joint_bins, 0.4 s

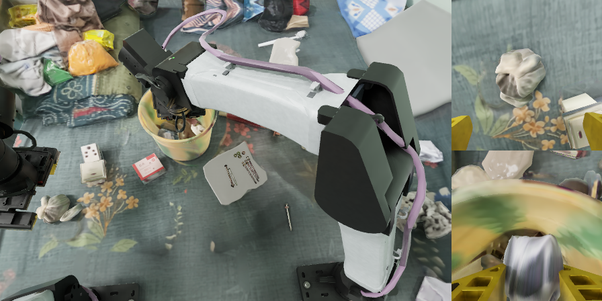R joints 46 124 103 -45 20 37, 396 68 103, 51 4 -86, 8 -100 0, 33. L joints 12 74 52 -64 -11 -72, 201 334 106, 2 20 -98, 99 -10 0, 85. Camera 48 18 552, 45 -9 -89, -9 -99 6

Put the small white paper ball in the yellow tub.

128 130 121 137 128 128 78 128 128 128 128 128 128 233
